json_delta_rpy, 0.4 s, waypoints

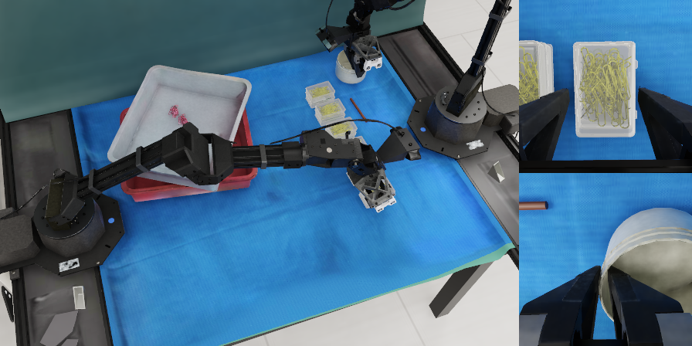R 232 -316 45, -11 0 -99, 99 2 -11, 4. L -120 -197 41, 4 -44 -90, -100 -4 -2, 51. Camera -646 269 1039, 54 -19 -82, -32 -95 1

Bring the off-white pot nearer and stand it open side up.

{"right": {"position": {"x": -2.9, "y": -4.4, "z": -1.2}, "rotation": {"roll": -0.3, "pitch": 0.5, "yaw": -0.5}, "grip": 0.00}, "left": {"position": {"x": 43.1, "y": 65.7, "z": 61.0}, "rotation": {"roll": 3.5, "pitch": 1.4, "yaw": 7.3}, "grip": 0.78}}
